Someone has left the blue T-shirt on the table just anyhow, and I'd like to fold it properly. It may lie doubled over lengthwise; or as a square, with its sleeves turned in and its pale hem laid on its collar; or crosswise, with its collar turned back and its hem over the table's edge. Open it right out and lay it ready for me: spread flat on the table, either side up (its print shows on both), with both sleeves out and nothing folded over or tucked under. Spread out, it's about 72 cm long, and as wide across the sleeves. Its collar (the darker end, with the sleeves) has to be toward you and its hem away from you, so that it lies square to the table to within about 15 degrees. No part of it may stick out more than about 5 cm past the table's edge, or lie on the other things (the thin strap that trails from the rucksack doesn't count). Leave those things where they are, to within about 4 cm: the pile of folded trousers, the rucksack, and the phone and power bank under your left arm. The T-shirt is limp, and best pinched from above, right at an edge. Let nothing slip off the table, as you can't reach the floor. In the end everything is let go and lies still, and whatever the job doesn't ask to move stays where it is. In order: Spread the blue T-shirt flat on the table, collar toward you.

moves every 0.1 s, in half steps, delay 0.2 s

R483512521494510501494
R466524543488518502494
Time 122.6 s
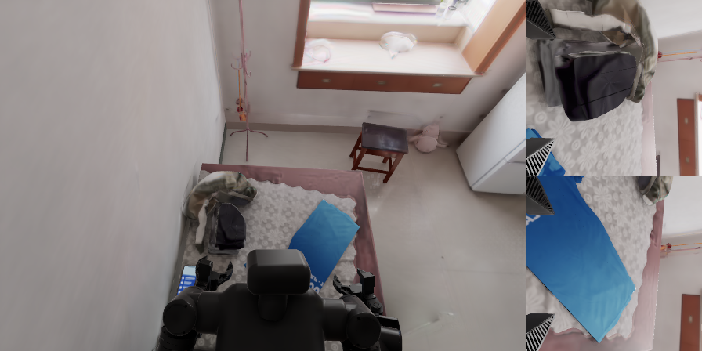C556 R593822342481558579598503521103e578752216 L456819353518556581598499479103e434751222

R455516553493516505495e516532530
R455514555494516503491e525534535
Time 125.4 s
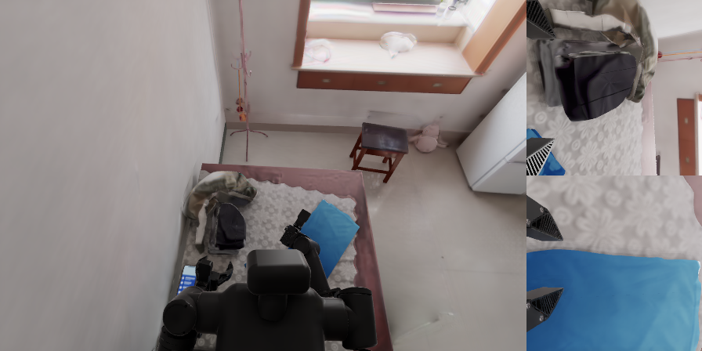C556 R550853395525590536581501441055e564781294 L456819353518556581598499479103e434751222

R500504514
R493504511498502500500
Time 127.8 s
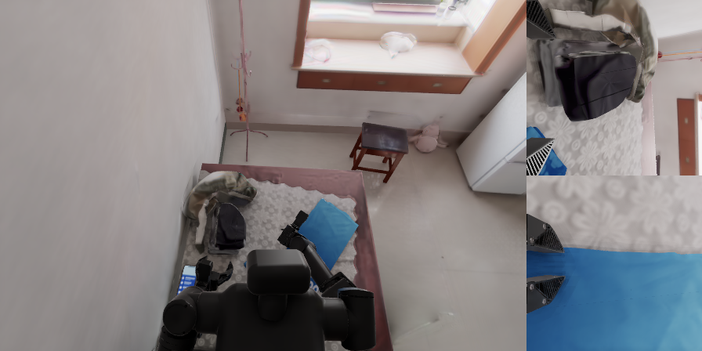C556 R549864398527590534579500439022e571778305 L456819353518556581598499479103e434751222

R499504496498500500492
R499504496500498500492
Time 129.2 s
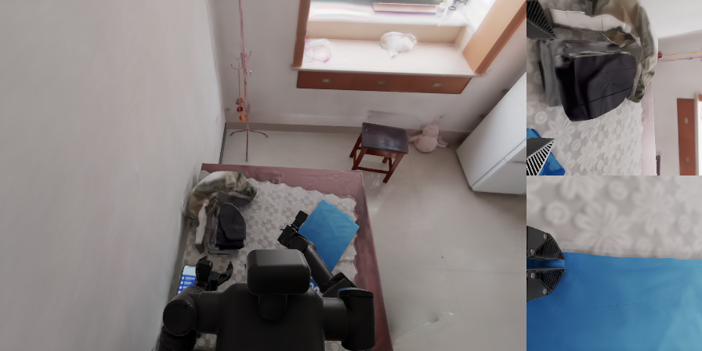C556 R549864397526590534579499439009e572778304 L456819353518556581598499479103e434751222

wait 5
R470500500500494500492
R439500498500484500492
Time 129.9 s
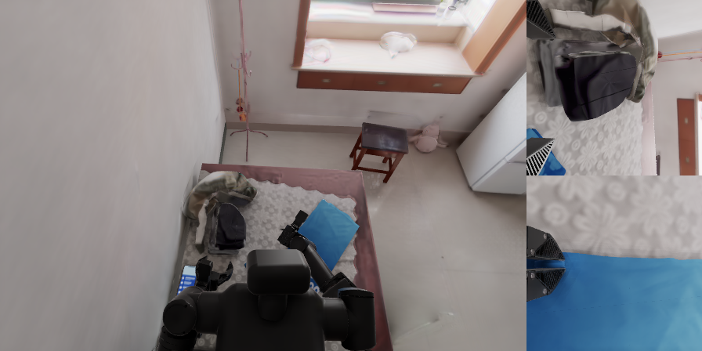C556 R549863398526590534579500439009e572778304 L456819353518556581598499479103e434751222

R425498498498482502492
R429496496498482500492
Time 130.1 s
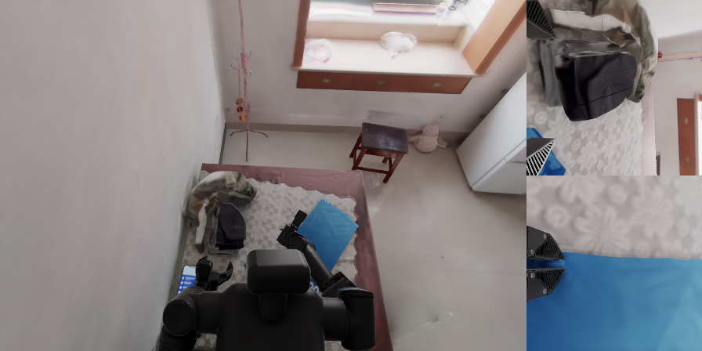C556 R546863398526590535581499441009e571778305 L456819353518556581598499479103e434751222

R427494496500480500492e493492521
R429494496500480502492e497490521
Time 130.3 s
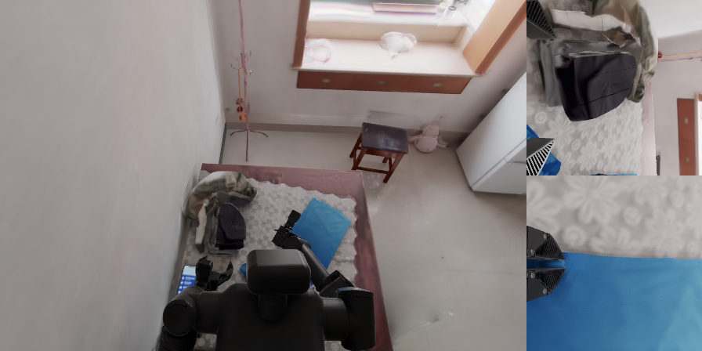C556 R539863398523590536584499446009e568777306 L456819353518556581598499479103e434751222

R439488498502480498492
R434486493500480498492
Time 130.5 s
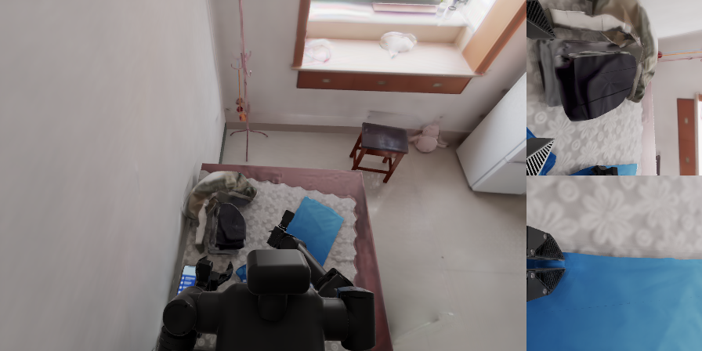C556 R531863397520591537588500452009e567777308 L456819353518556581598499479103e434751222

R430486489500480500492
R432484491500480500492
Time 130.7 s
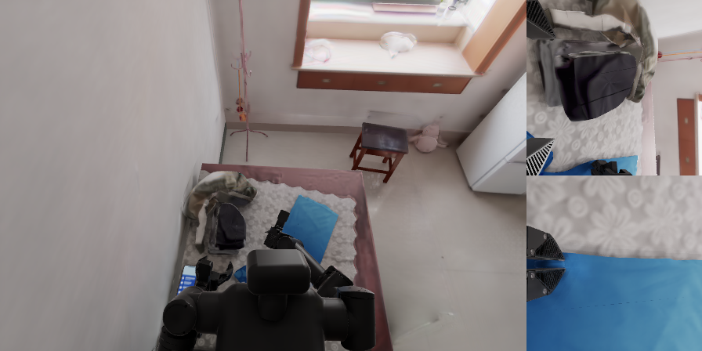C556 R524861397518590539592500460009e566776309 L456819353518556581598499479103e434751222

R430480489500478500492e493488523
R434480491500480502492e497486525
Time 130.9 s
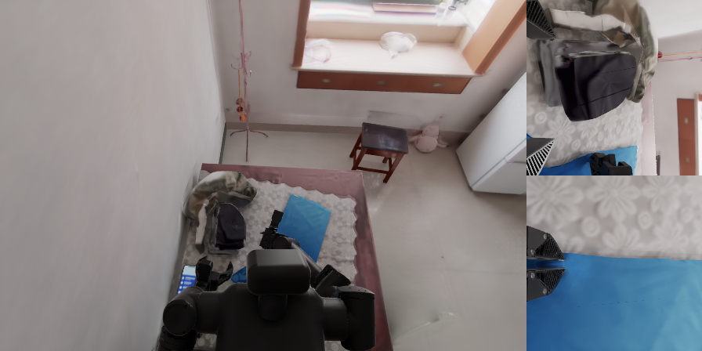C556 R519860396516590540593499464009e564775310 L456819353518556581598499479103e434751222

R466486499502488500492
R473488498500490498492
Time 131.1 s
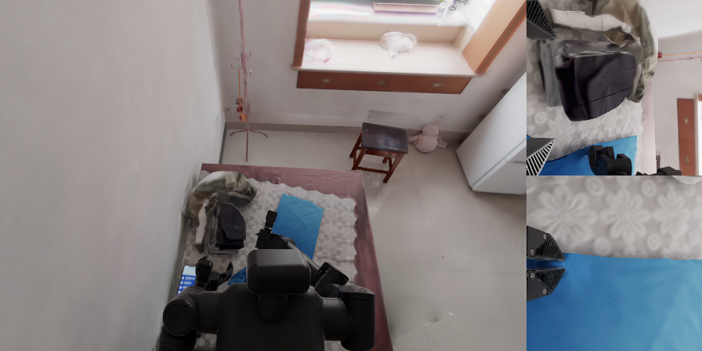C556 R512858394512591540596500471009e564774312 L456819353518556581598499479103e434751222

R467488492500488498492
R465488493500490500492
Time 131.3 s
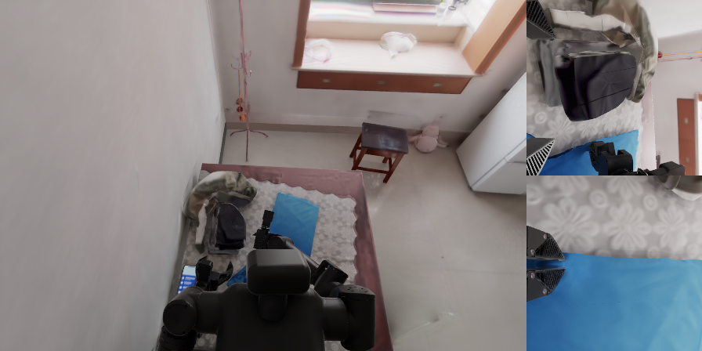C556 R509857395511590541597500475009e563774313 L456819353518556581598499479103e434751222

R473490494500492500492e504490518
R477492495500492502492e509488519
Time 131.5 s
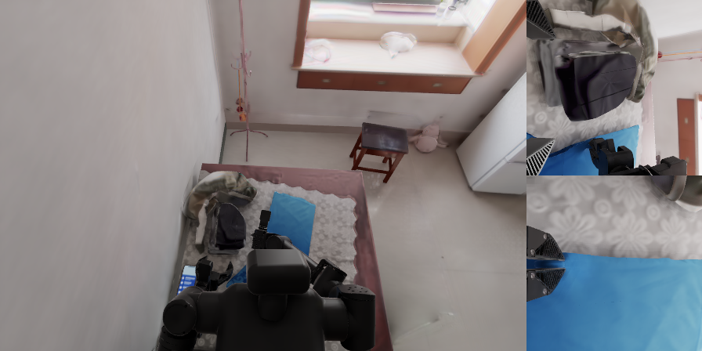C556 R506856394510590542598499478009e562773314 L456819353518556581598499479103e434751222

R488492500502492500492
R490494497
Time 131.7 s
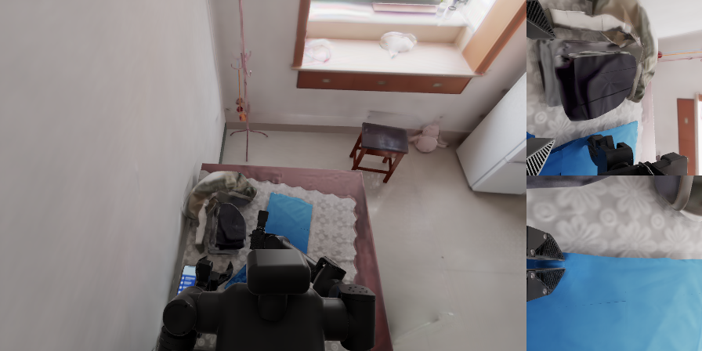C556 R503855393508591541598500481009e563772315 L456819353518556581598499479103e434751222

R485494496500494500492
R483494494500494500492
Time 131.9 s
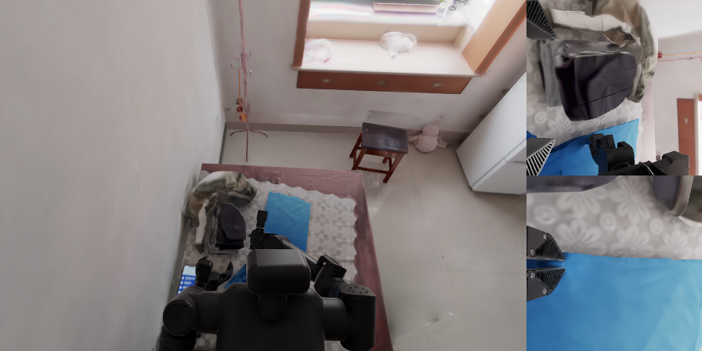C556 R502855393507590542598500482009e563772316 L456819353518556581598499479103e434751222

R481494495500494500492
R485496496e502488518
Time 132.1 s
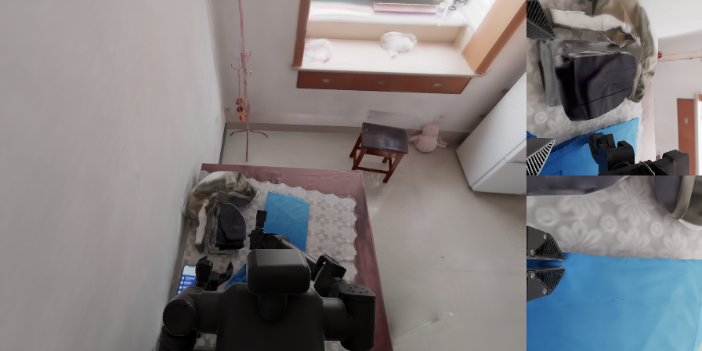C556 R501854393507590542599500484009e563772317 L456819353518556581598499479103e434751222

R492498497e504490518
R505498503
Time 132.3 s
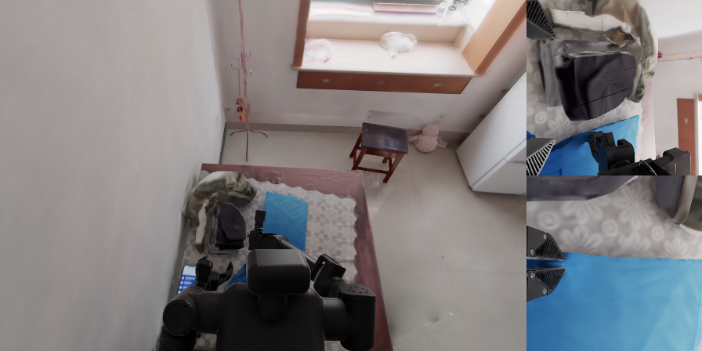C556 R499854393506591542599500485009e563771317 L456819353518556581598499479103e434751222

hold
hold
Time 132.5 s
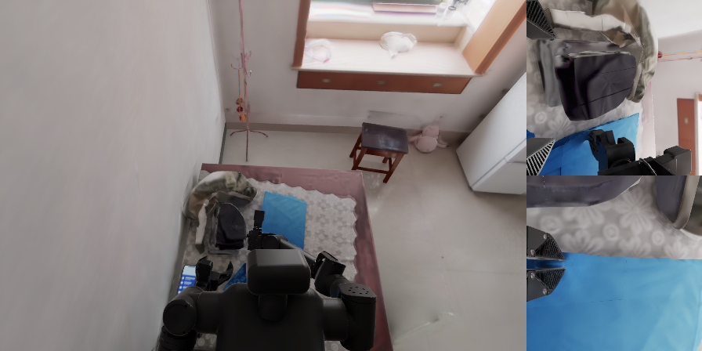C556 R499853393506590542599500486009e563770319 L456819353518556581598499479103e434751222

R499502496
hold
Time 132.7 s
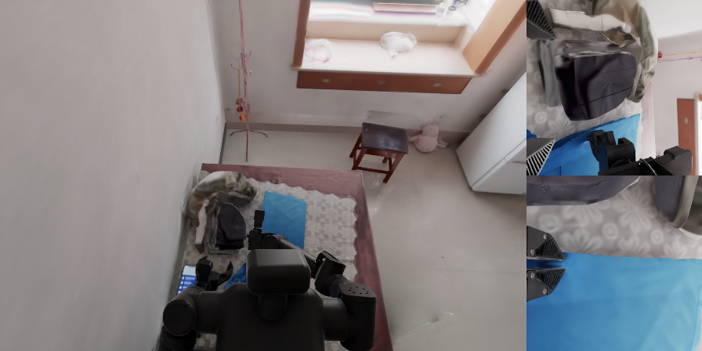C556 R499853393506590543599500486009e563770319 L456819353518556581598499479103e434751222

hold
hold
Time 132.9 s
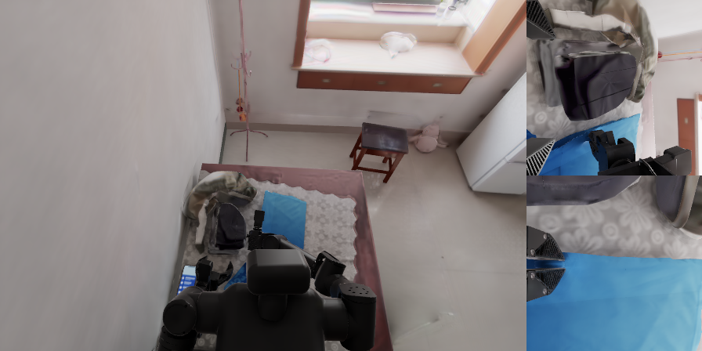C556 R499853393506590543599500486009e563770319 L456819353518556581598499479103e434751222

hold
hold
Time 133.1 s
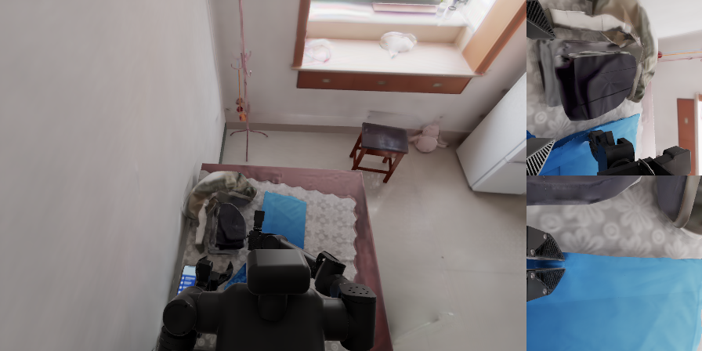C556 R499854393506590542599500486009e563770319 L456819353518556581598499479103e434751222

R512454498500500502492
R526408496501498506492
R539390503503498510492
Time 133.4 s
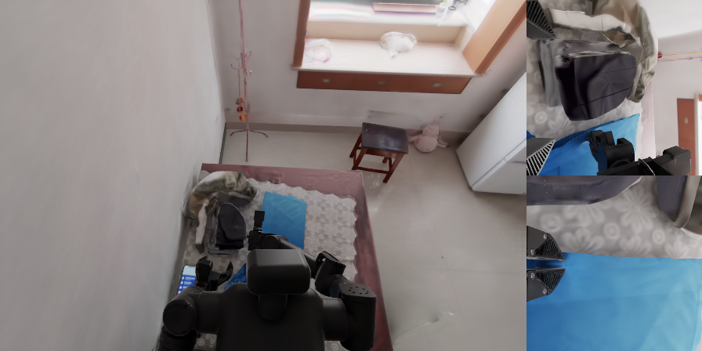C556 R500852392506591542599500486009e565770319 L456819353518556581598499479103e434751222

R549392503503498508492
R559398500503498508492
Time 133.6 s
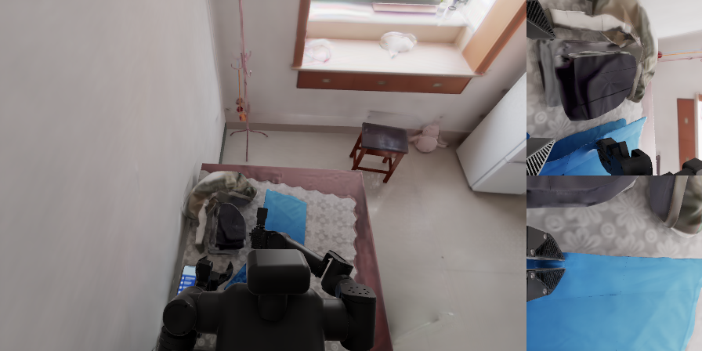C556 R504839391503591542599503487009e574770318 L456819353518556581598499479103e434751222

R565400501503498508492
R577410502503500508492
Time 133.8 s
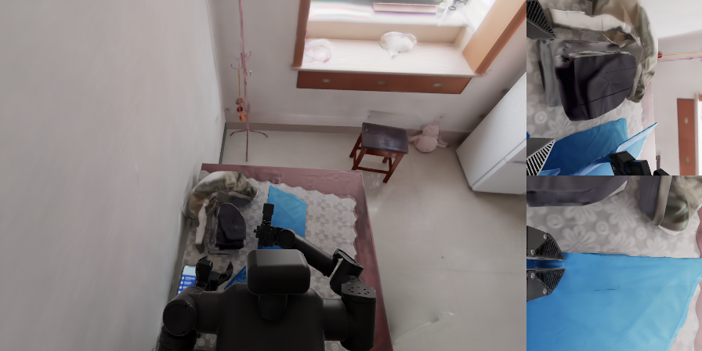C556 R509829391500591542599506488009e582768318 L456819353518556581598499479103e434751222

R583416503503500508492
R593426501503498508492
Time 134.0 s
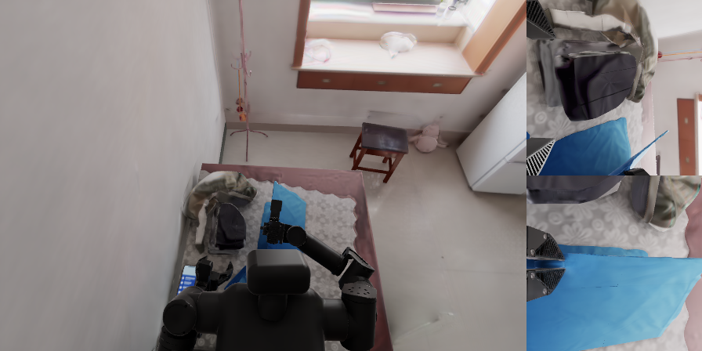C556 R515822390498591542599508488009e588767317 L456819353518556581598499479103e434751222

R599432501505498507492
R591450500505500505492e590448476
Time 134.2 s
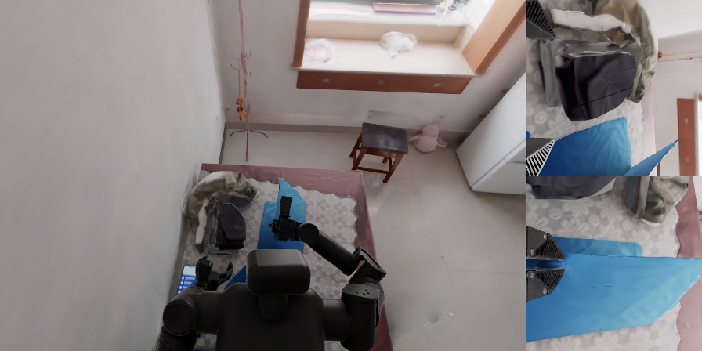C556 R525812390494590543599512489009e599763314 L456819353518556581598499479103e434751222

R577464500503500506492e576448478
R571470500
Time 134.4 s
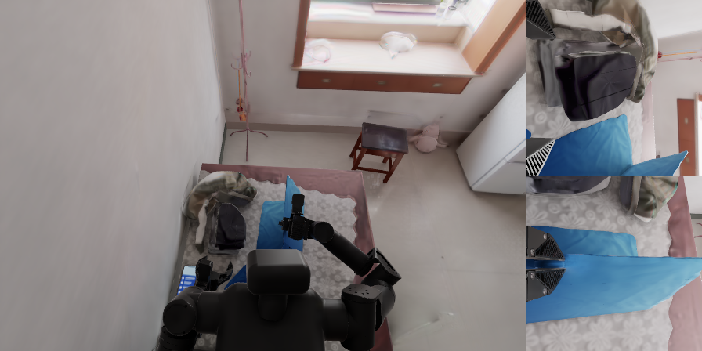C556 R533808389492590543598514490009e606759312 L456819353518556581598499479103e434751222

R549478503
R549486501503500504492
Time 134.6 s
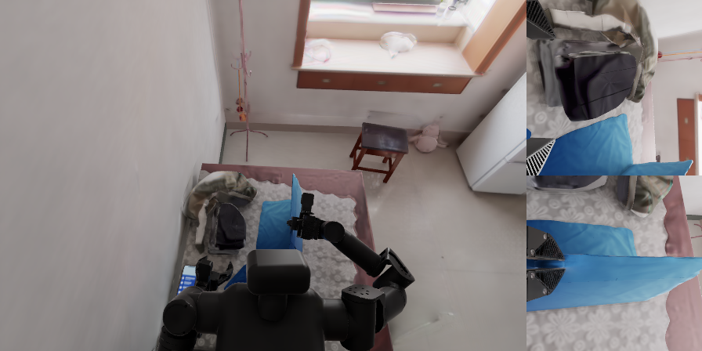C556 R540805389490589544598516490009e613754310 L456819353518556581598499479103e434751222

R560488496501500506492
R581488499500502502492
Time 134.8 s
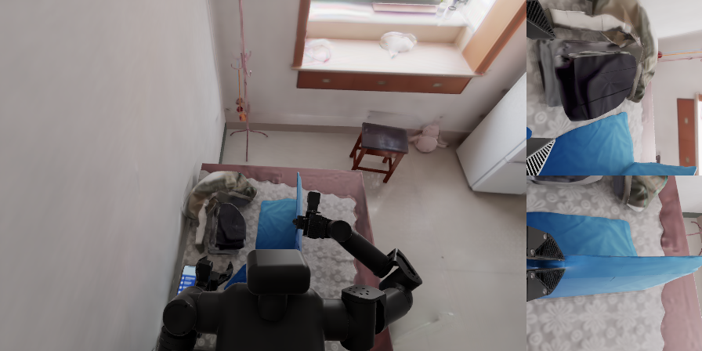C556 R545803389489589544598517490009e617751308 L456819353518556581598499479103e434751222

R552492499
R554498499500500502492
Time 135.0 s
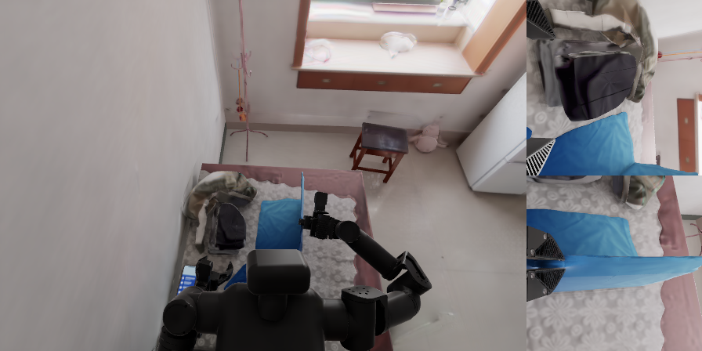C556 R553801389487589544598519490009e623747304 L456819353518556581598499479103e434751222

R560500496501500504492
R581502499500502502492
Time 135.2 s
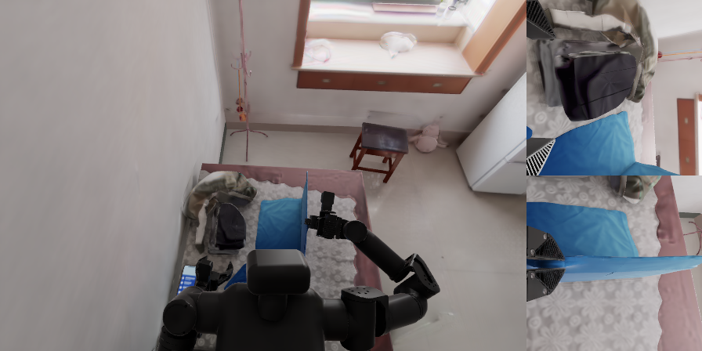C556 R557801388486589544598520490009e626744301 L456819353518556581598499479103e434751222

R554504499
R558508498500502500492
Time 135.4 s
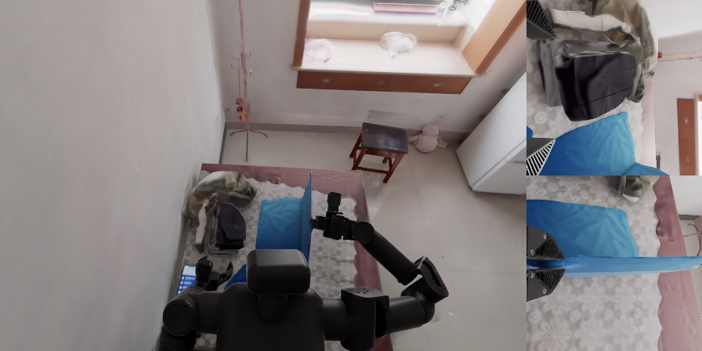C556 R563801388485588545597522491009e629740298 L456819353518556581598499479103e434751222

R564512497501500504492
R582514497
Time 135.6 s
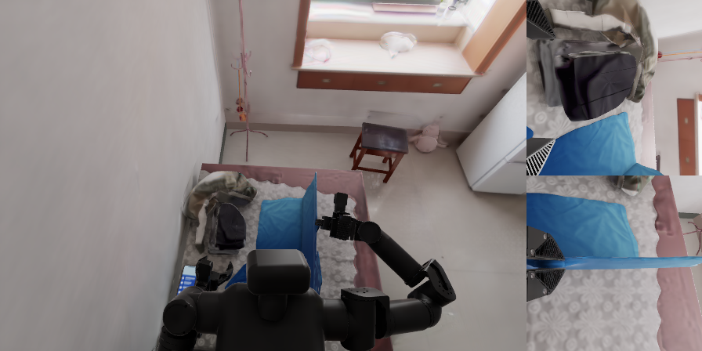C556 R568801388484588545597523491009e632737295 L456819353518556581598499479103e434751222

R558510498500502500492
R554514499
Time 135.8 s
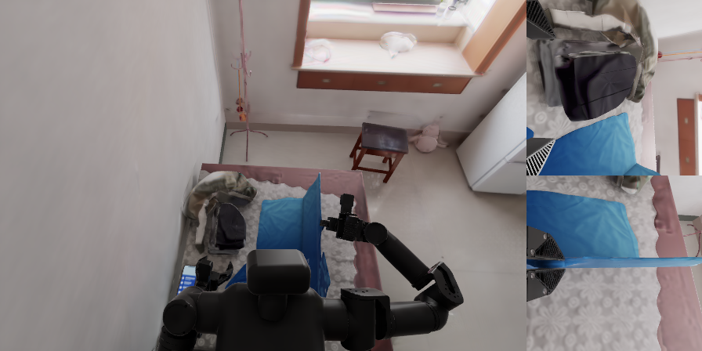C556 R574803388482588545597524491009e634733292 L456819353518556581598499479103e434751222

R562520498501502504492
R578524495
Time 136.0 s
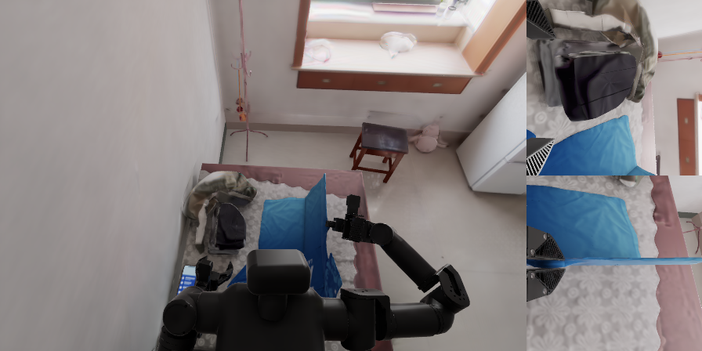C556 R580804387482587545596525491009e636729290 L456819353518556581598499479103e434751222

R556518496
R552520497498502502492
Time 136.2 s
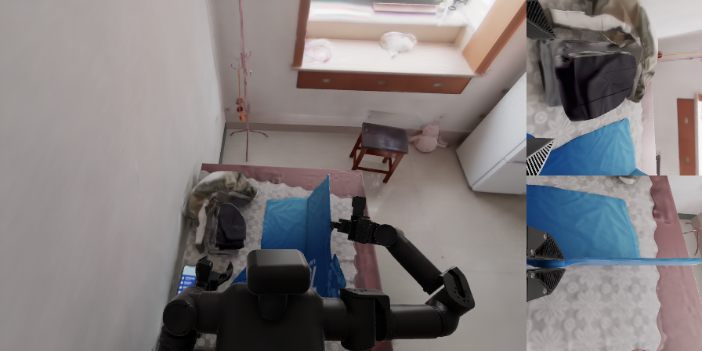C556 R586806387480587545596527491009e637726288 L456819353518556581598499479103e434751222

R558526498
R576534496500502500492
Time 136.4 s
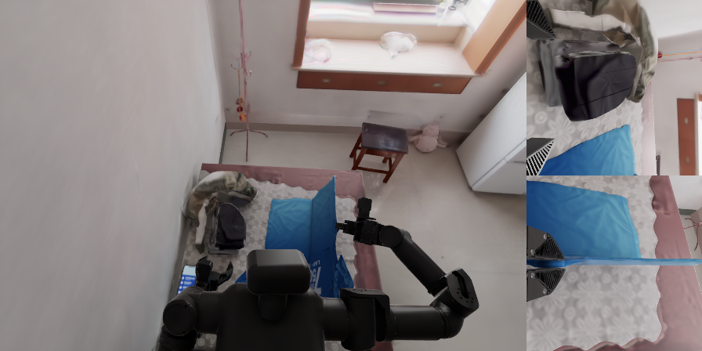C556 R591808387479587545595528491009e638724286 L456819353518556581598499479103e434751222

R548524493
R550528493
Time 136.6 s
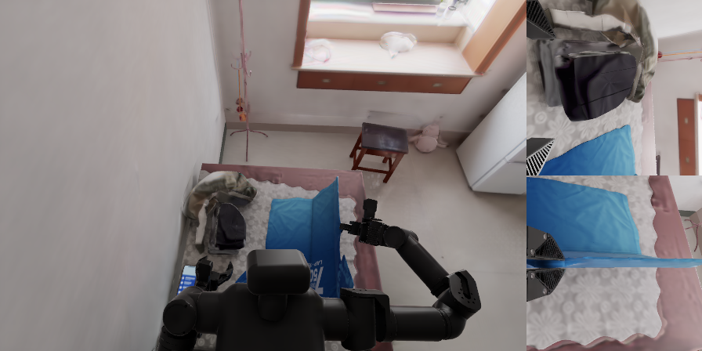C556 R599811387478586546595529491009e638722285 L456819353518556581598499479103e434751222

R556536496500500502492
R568544493498502502492
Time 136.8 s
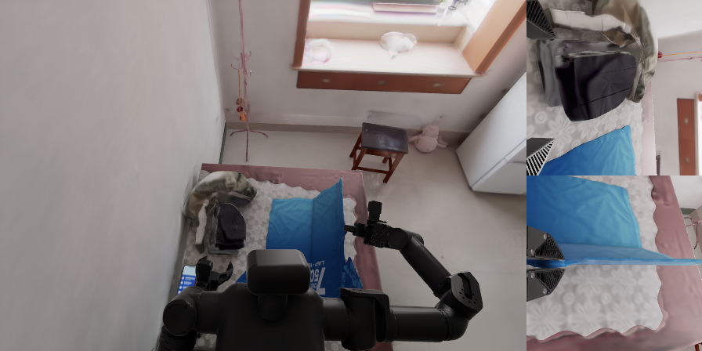C556 R602812386479586546595529490009e638722285 L456819353518556581598499479103e434751222

R548530493
R542534494
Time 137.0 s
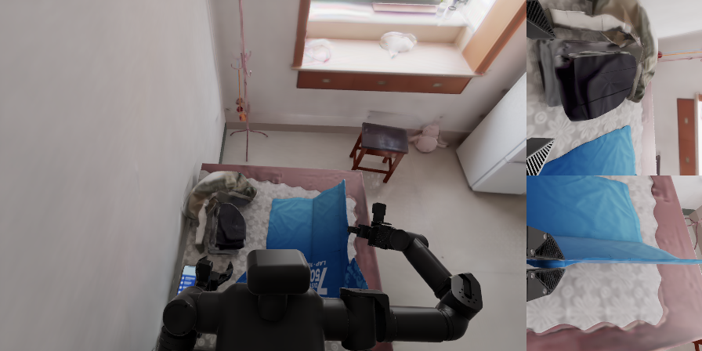C556 R608816386478586546595530491009e638722284 L456819353518556581598499479103e434751222

R546542496500500502492
R557552492
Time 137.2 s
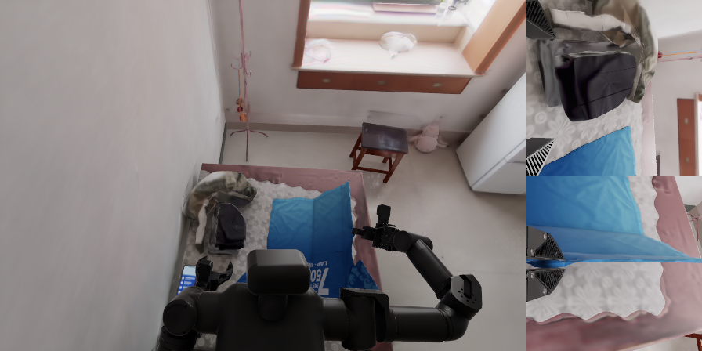C556 R612819386478586546595530490009e638722284 L456819353518556581598499479103e434751222

R540536495498502502492e494528501
R536538495e492532503
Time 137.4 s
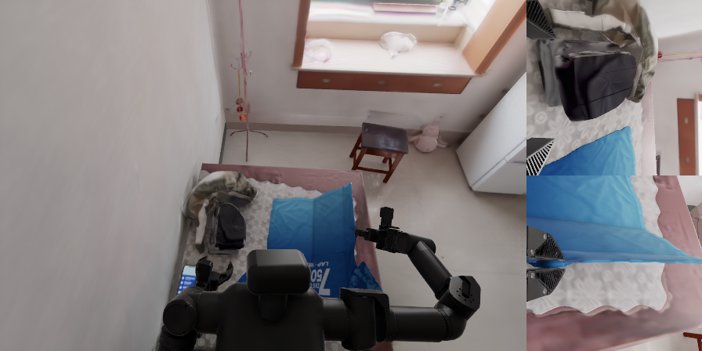C556 R617823385477586546595530491009e638724285 L456819353518556581598499479103e434751222

R540546497
R550556493498502502492
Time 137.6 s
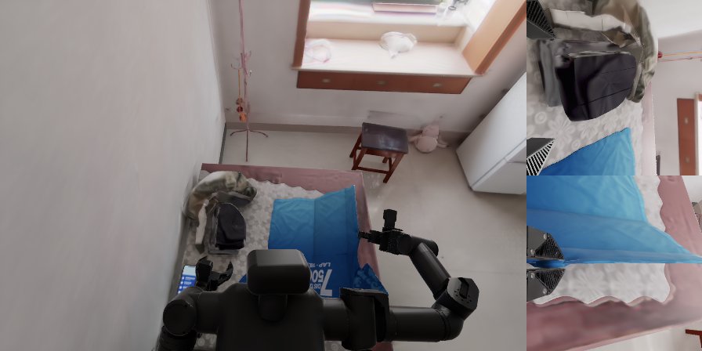C556 R621827385477586546595531490009e637727285 L456819353518556581598499479103e434751222

R532538498
R530540498
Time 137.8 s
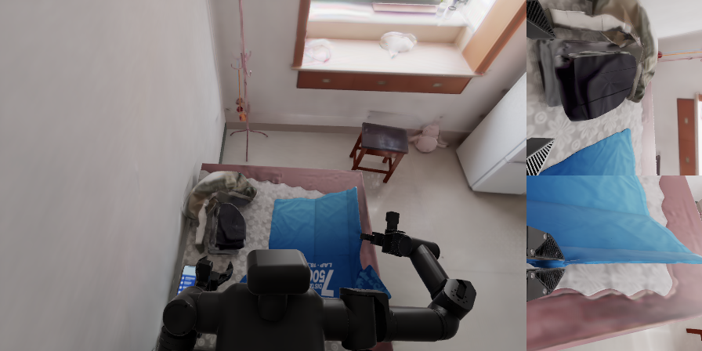C556 R626832384476586546595531491009e636730286 L456819353518556581598499479103e434751222

R536552499500500502492
R542562496
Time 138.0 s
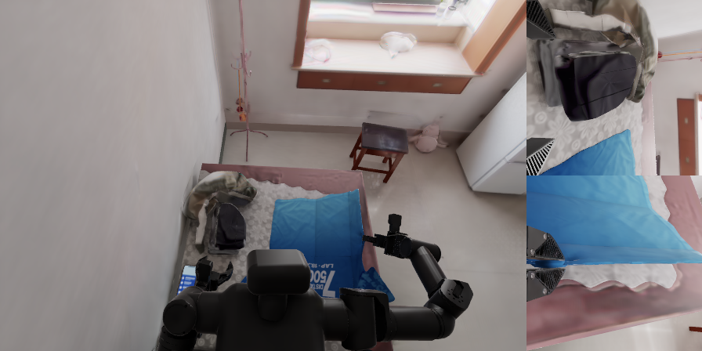C556 R629836384476586545594532490009e635733287 L456819353518556581598499479103e434751222

R526540498
R518542502
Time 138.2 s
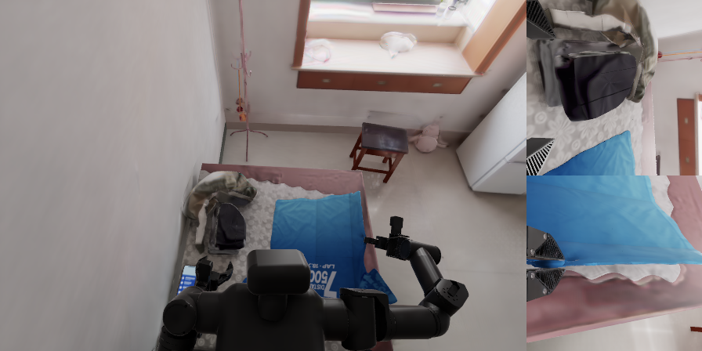C556 R633842383475586545594532491009e633737289 L456819353518556581598499479103e434751222

R521558503
R520570499
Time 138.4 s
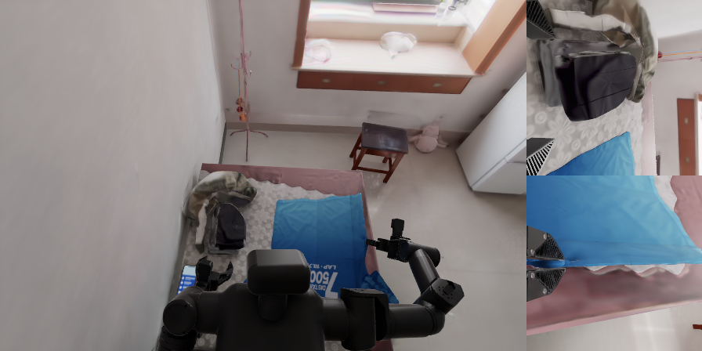C556 R636846383475586545594532490009e631740291 L456819353518556581598499479103e434751222

R493562507
R465554513499502496492
